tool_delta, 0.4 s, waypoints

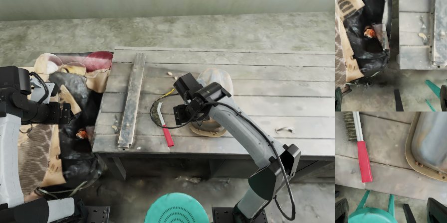R 95 626 408, -7 93 36, 98 0 19, 76. L -366 550 357, -2 89 45, 100 1 3, 98. Camera 846, 2 82 57, 100 -2 0

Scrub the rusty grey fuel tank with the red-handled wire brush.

R509437578504497489494
